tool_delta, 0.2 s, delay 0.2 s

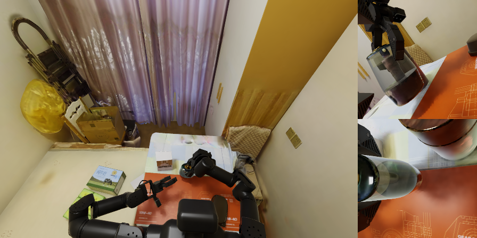R 68 1082 507, -41 91 5, -11 0 -99, 76. L -20 1052 440, 83 15 53, -42 80 42, 108. Camera 1237, 0 72 70, 100 0 0

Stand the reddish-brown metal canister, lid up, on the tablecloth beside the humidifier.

R481454521497504495459 L489509469503504486500
